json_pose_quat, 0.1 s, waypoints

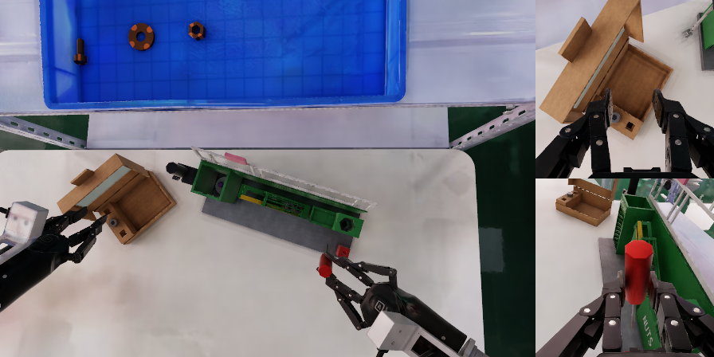R 387 -33 193, 47 80 -37, 88 -42 22, 21. L 451 431 181, 50 -15 -85, -29 -96 0, 39. Camera 470 4 870, 10 11 -99, 5 -99 -11
{"right": {"position": [0.387, -0.033, 0.193], "rotation": [0.218, -0.666, -0.492, -0.516], "gripper": 0.021}, "left": {"position": [0.451, 0.431, 0.181], "rotation": [0.041, 0.952, -0.140, 0.271], "gripper": 0.039}}

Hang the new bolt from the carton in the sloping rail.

{"right": {"position": [0.394, -0.048, 0.199], "rotation": [0.239, -0.687, -0.466, -0.504], "gripper": 0.000}, "left": {"position": [0.436, 0.435, 0.146], "rotation": [0.041, 0.953, -0.137, 0.265], "gripper": 0.040}}
